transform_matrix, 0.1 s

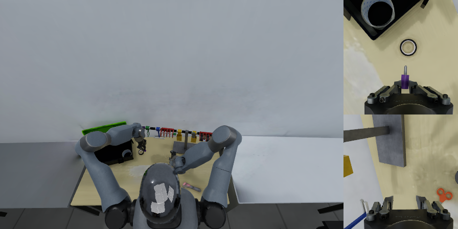R 438 -8 154, 62 26 -74, -78 18 -60, 46. L 499 219 126, -1 -4 -100, 90 -44 1, 15. Camera -111 -51 1242, 68 2 -74, 0 -100 -3
right matrix: 0.020 -0.782 0.622 0.438 -0.950 0.179 0.255 -0.008 -0.311 -0.597 -0.740 0.154; gripper: 0.046
left matrix: 0.443 0.896 -0.011 0.499 0.896 -0.443 -0.038 0.219 -0.039 0.007 -0.999 0.126; gripper: 0.015

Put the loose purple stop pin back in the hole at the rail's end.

right matrix: 0.020 -0.783 0.622 0.439 -0.950 0.179 0.256 -0.008 -0.311 -0.596 -0.740 0.154; gripper: 0.047
left matrix: 0.369 0.929 -0.032 0.521 0.912 -0.369 -0.177 0.231 -0.176 0.036 -0.984 0.172; gripper: 0.000
